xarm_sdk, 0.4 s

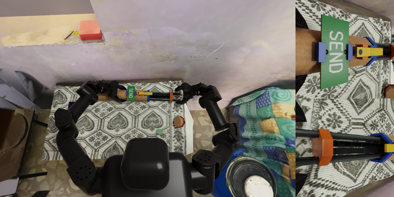R 498 -232 28, 4 66 -75, 100 -6 1, 89. L 522 139 37, -4 -71 -71, -100 6 0, 78. Camera 72 -13 1153, 35 -1 -94, -4 -100 -1
right.set_servo_cartesian([498.0, -231.8, 28.5, 179.5, -41.3, 87.1])
right.set_gripper_position(797)
left.set_servo_cartesian([521.7, 138.5, 37.1, -179.8, -45.2, -93.7])
left.set_gripper_position(701)

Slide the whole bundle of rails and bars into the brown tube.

right.set_servo_cartesian([497.6, -250.2, 24.4, 179.9, -41.3, 86.4])
right.set_gripper_position(431)
left.set_servo_cartesian([521.9, 138.5, 37.1, -179.8, -45.2, -93.7])
left.set_gripper_position(555)
